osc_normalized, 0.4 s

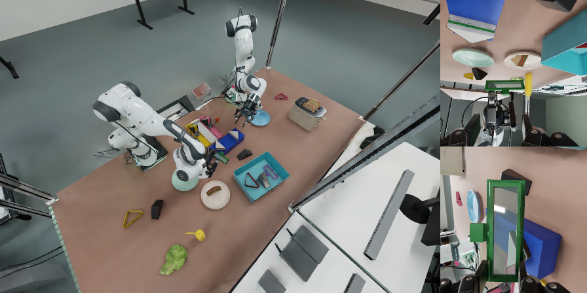R 406 -193 202, -23 78 -58, 5 -58 -81, 35. L 386 74 288, 25 -88 -39, 95 31 -8, 48. Camera 871 -572 1204, -40 38 -83, 68 73 0

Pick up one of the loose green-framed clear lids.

[-0.118, 0.659, 0.130, 0.236, 0.054, 0.050, 1.00, 0.003, -0.002, 0.000, 0.000, 0.000, 0.000, -0.15]
